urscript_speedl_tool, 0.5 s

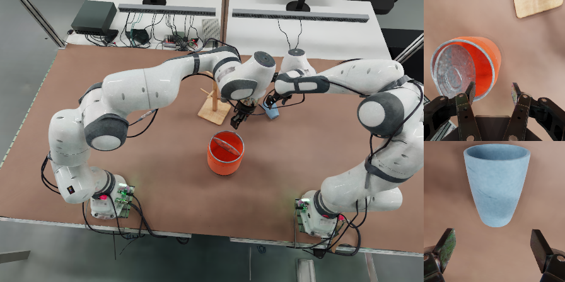R 378 987 649, 4 99 -14, 93 1 36, 80. L 131 794 433, -8 99 -8, 67 11 74, 55. Camera 1097, 1 92 40, 100 -1 0

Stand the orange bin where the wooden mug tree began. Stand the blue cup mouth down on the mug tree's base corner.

speedl(in_tool([0.000, 0.000, 0.000, 0.00, 0.00, 0.00]), a=5) # right
rq_move(10) # right
speedl(in_tool([-0.001, 0.000, 0.000, 0.00, 0.00, 0.00]), a=5) # left
rq_move(88) # left
